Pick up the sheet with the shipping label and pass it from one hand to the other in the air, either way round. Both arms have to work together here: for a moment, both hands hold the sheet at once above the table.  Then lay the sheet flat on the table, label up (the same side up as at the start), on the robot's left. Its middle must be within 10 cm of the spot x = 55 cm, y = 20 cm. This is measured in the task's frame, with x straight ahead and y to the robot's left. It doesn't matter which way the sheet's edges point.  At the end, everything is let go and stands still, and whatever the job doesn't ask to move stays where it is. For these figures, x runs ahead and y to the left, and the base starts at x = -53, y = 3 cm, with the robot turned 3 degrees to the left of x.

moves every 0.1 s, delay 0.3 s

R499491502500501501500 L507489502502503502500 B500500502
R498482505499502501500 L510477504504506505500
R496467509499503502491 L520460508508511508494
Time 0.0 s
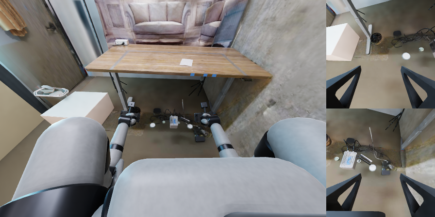C545 R582656387512566574598482501089e572603270 L443655385488567573598520498089e453602268

R497457513499504503491 L522453507509514510494
R496450517500505503490 L524450507510515511493
R496451516500505503495e484494521 L525451507510515511500
R494453514499505503491e482493522 L526450508510515511494
R494454514499504503494 L526445511511515510500
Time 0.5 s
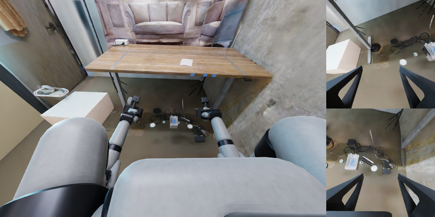C545 R580644389512569571599485497079e571602273 L452638388494556582594531486083e448601266

R495453515500504503491 L526443512511515510494
R497452514500505503495 L527445511511516511500
R496452513499505503491 L527445511511516511494
R493452514499504503494e481480529 L526444511511515511500
R494452514500505503491e480477529 L527444510512515511494
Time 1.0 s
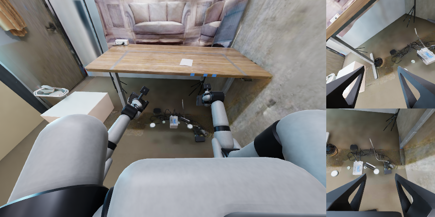C545 R578623395514572568599490490064e565597284 L467614392509542590581550469073e440595267

R492453514499505504495 L529443510512515511500
R493454513499504503491 L528445510511515511494
R494453513499504503494 L529443510511515511500
R494453512499504503491 L527444510512515511493
R495453512498505503495 L527446510512515510500
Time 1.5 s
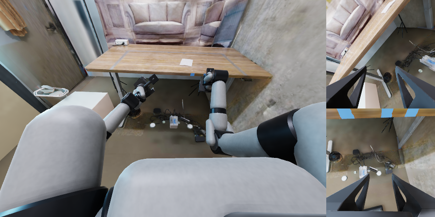C545 R575600401515574566598495482050e557586297 L482589398527528592561569461064e433585275

R495460511499504502494e482464521 L520458510509512509495
R495466509499503501500 L517465508507509508500
R493483505 L509481504503505505500
R497495500 L504492502
hold
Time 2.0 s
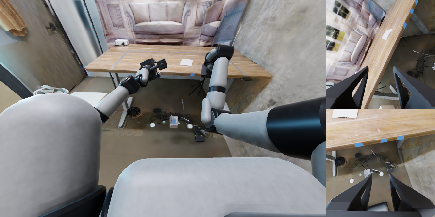C545 R574581406517575563597499475038e551572307 L495565402545518587541583462055e431574284

R502502498 L499502501
R504503498 L499502501
R503503498 L499502501
hold
hold
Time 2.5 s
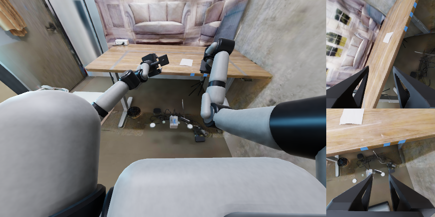C545 R571576408516575564597501475036e550567309 L497559403548517586535586463054e431571287

B504502500
B509504500
B513506501
B516508501
B517508500
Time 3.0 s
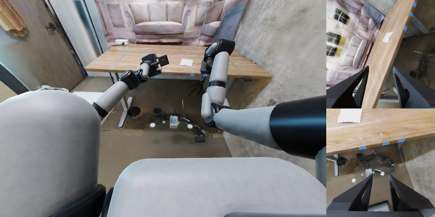C545 R572577407516576563597500475036e550567310 L497560403548517586535586463054e431571287

B517508500
B518508500
B518509500
B518509500
B517509500
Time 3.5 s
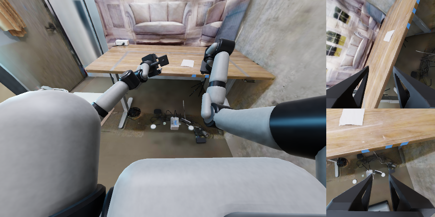C545 R572577402516576563597500475036e550568304 L497560398548518586535586463054e431571282

B517509500
B517508500
B517508500
B518508500
B518508500
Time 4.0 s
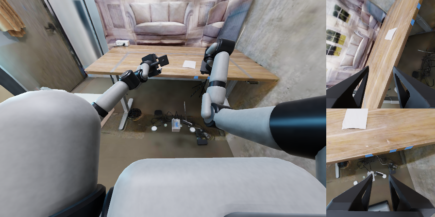C545 R568576405516576563597500475036e547566307 L494558400548518586535586463054e428569284

B518509500
B517509500
B517509500
B517509500
B517508500
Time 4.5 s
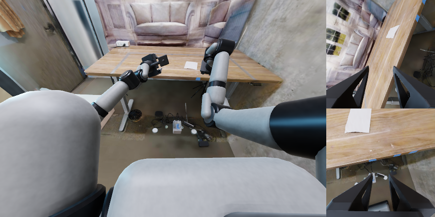C545 R573578406517576563597500474036e551568308 L498561402549518586535586463054e432572286

B517508500
B517508500
B517509500
B518509500
B518509500
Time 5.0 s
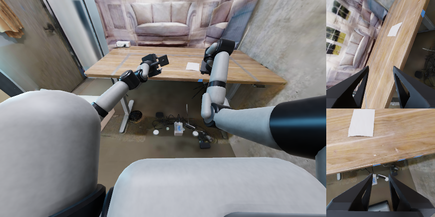C546 R572578405517576562596500474036e549569308 L497561402549518585535586462054e430572286

B518509500
B518508500
B517508500
B517508500
B517509500
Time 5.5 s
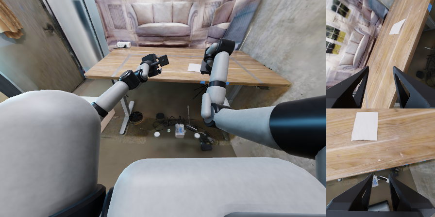C545 R572579405516576563597500475036e550569307 L497562401548518586535586463054e431573285

B517509500
B518509500
B518508500
B518508500
B517508500
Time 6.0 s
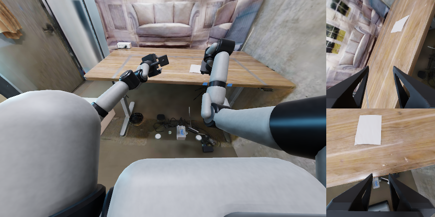C545 R570577409516576563597500476036e550567311 L496560404547518586535586463054e431571287

B517509500
B517509500
B517509500
B518509500
B518508500
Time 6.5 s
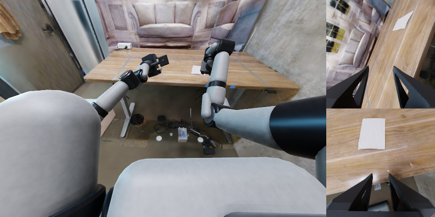C546 R573578407516576563597500475036e551568309 L498561402548518586535586463054e432572286

B518508500
B517508500
B517509500
B517509500
B517509500
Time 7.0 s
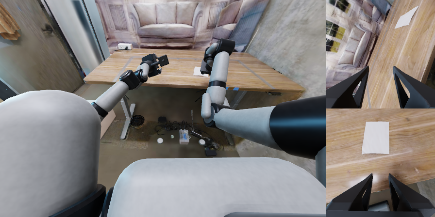C545 R570577405516576563597500475036e549567307 L496559401548518586535586463054e430570284

B517509500
B517508500
B518508500
B518508500
B518508500
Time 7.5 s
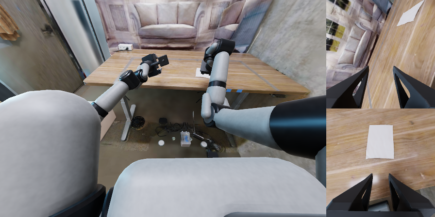C546 R571580406516576563597500475036e550570309 L497563402548518586535586463054e431574286

B518509500
B517509500
B517509500
B517509500
B517508500
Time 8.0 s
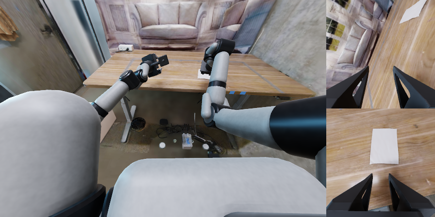C546 R568584403516576563597500475036e547574305 L494567399548518586535586463054e429578282

B517508500
B518508500
B518509500
B518509500
B517509500
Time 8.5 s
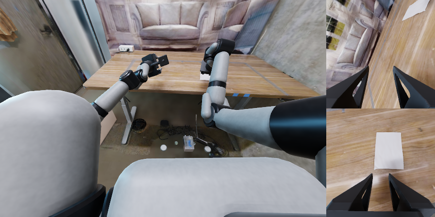C545 R570576409516576563597500476036e549566311 L496558404547518586535586463054e431569287

B517509500
B517508500
B517508500
B518508500
B518508500
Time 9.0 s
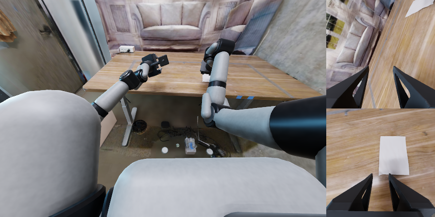C545 R573575407516576563597500474036e551566310 L499558403548518586535586463054e432569287

B518509500
B517509500
B517509500
B517509500
B513506500
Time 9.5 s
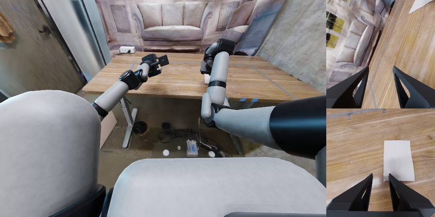C546 R568579404516576563597500476036e547570305 L493562398547518586535586463054e428573281

B508504500
hold
hold
hold
hold
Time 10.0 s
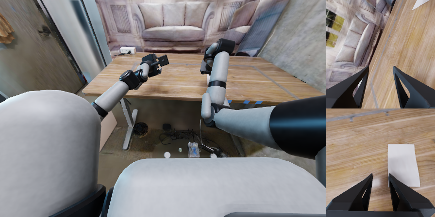C546 R571579407516576563597500475036e550570309 L496562402548518586535586463054e430573286

R505507500
R510514499
R513519499
R511517499
R508511500
R503506501e496504498
R502505501501500501500e495503498
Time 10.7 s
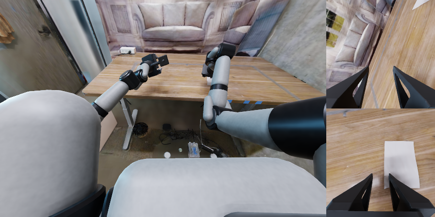C546 R575585406517577562597499474036e552572308 L496562402548518586535586463054e430573286

R501504501
R502504502
R505506500
R505506500
R505506500
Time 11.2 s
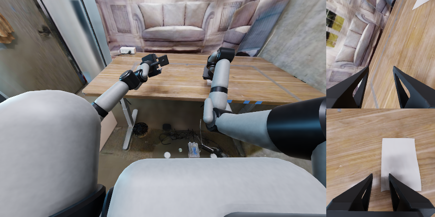C546 R577588406516577562597500475036e552574307 L496562402548518586535586463054e430573286

R503503501
hold
hold
hold
hold
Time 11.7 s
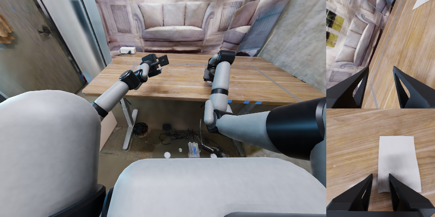C546 R578591406517577561597500474036e553575306 L496562402548518586535586463054e430573286

hold
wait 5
R500502501501500500500
R500504503
R499507502
R499508501
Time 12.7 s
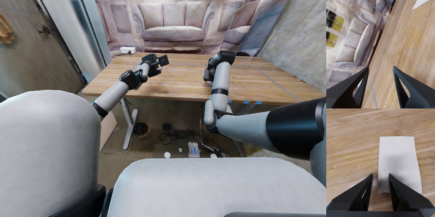C546 R579591406516577562597500474036e553576306 L496562402548518586535586463054e430573286

R498510500
R498509499
R497505499
R497504499e494501500
R497505499e494501500
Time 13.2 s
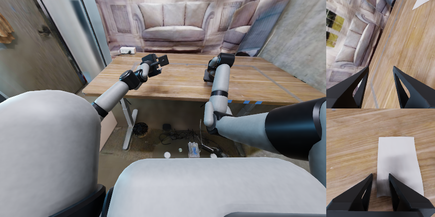C546 R579592407517575564597501474036e553577305 L496562402548518586535586463054e430573286

R497504499
R498504499
R498504499
R499504499
R499504499
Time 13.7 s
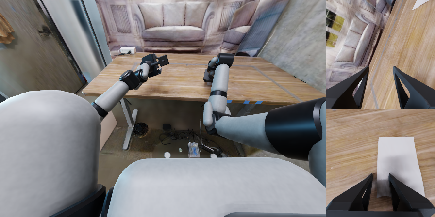C546 R579592407516575564597501474036e552577305 L496562402548518586535586463054e430573286

R499503499
R499503500
R499503500
R499503500
R500503499
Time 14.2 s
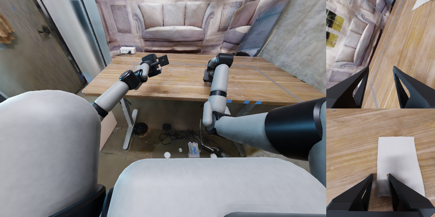C546 R579592407517575564597501474036e552577305 L496562402548518586535586463054e430573286

R500502499
R500502499
R500502499
R500502499
R500502499
R500502499
R500502499500501500464
R500502499500501500464
R499503499499500500478
R503502499499501500493
R503502499499501500492
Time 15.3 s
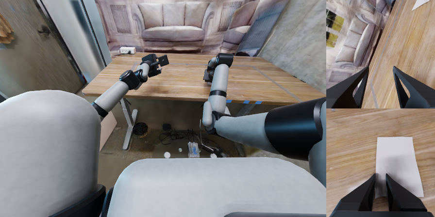C546 R578592407517575564597501474015e552577306 L496562402548518586535586463054e430573286

R503502498499501499492
R503502498
R503502498
R503502499
R502502499
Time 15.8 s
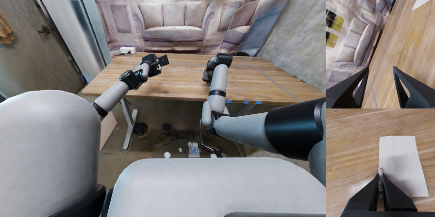C546 R578592407516575564597501474008e551577306 L496562402548518586535586463054e430573286

R502501499
R502501499
R502502499
R502501499
R502502499
R502501499
R502502499
R502502499
R502502499
R501498499500499500493 L502500499502501501500
R501495499 L504500498502503501500
R500489498500497500493 L506500498503505503500
R497483498500496500493 L506501498504506504500
R495478500501495500493 L507501497505506505500
R492473502502495500492 L508501497504506505500
R489468503503495500493 L507501497504506505500
R488466504504495500492 L507501498505506505500
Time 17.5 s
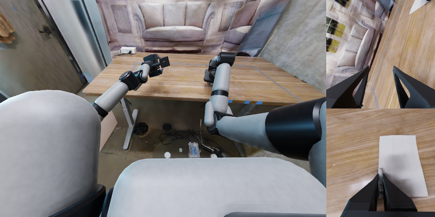C546 R578590402513577562597501477008e555574302 L499559397554515583530589465054e431571281

R493463503504495497492 L507502497505506505500
R492466502504494498492 L506501497504506505500
R487467501503488499493 L507500497504507505500
R484465499503482501492 L507497498504506505500
R483464497503480501492 L507495498505506504500
